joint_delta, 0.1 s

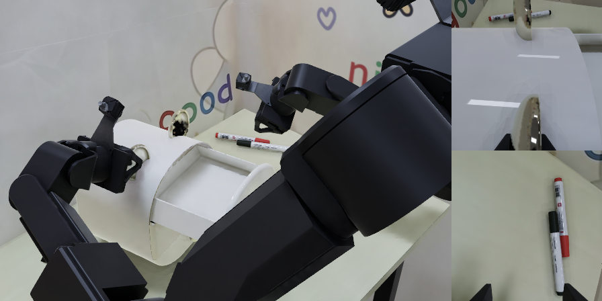R joints -16 17 16 -102 -1 11 77, 474 -207 164, 63 -10 -77, 37 -84 40, 44. L joints 34 -28 -19 75 62 -67 -60, 468 142 241, 17 -85 -50, -98 -20 0, 17. Camera -187 604 814, 56 -59 -57, -73 -69 0

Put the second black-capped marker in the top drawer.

R464511404639447612472500 L500500500500500500500490
